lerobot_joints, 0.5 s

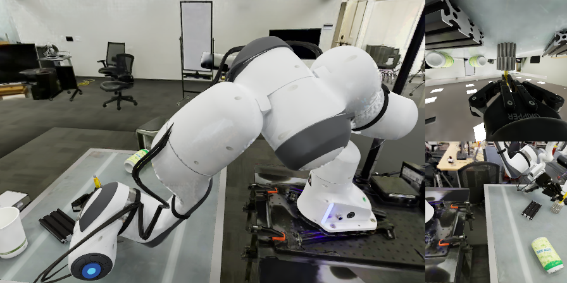R joints 57 63 -40 -95 -55 127 137, 695 60 89, 48 -84 -24, 87 50 1, 14. Camera 287 593 573, 9 -88 -47, -99 -11 1
{"j1.pos": 57.0, "j2.pos": 63.4, "j3.pos": -39.9, "j4.pos": -94.8, "j5.pos": -55.4, "j6.pos": 126.9, "j7.pos": 137.0, "grip.pos": 15}

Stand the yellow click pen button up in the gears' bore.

{"j1.pos": 57.0, "j2.pos": 63.7, "j3.pos": -39.9, "j4.pos": -95.2, "j5.pos": -55.6, "j6.pos": 127.5, "j7.pos": 137.1, "grip.pos": 0}
